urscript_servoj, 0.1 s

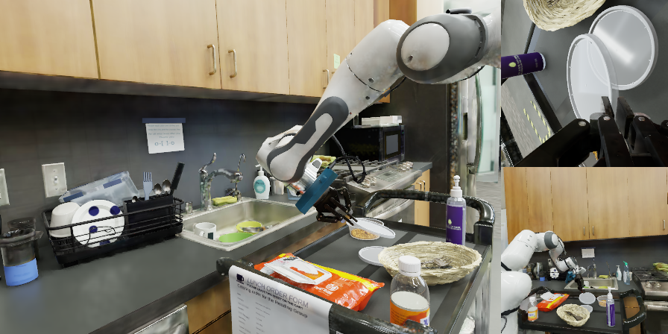R joints 23 42 -7 -84 -28 90 55, 576 34 100, -35 -66 -67, 33 58 -75, 11. Camera -110 636 377, 92 -39 -12, -39 -92 -6
servoj([0.4007, 0.7305, -0.1266, -1.4737, -0.4951, 1.5697, 0.9549])
rq_move(224)

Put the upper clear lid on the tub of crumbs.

servoj([0.4482, 0.6228, -0.1459, -1.5935, -0.7808, 1.6263, 0.7667])
rq_move(254)
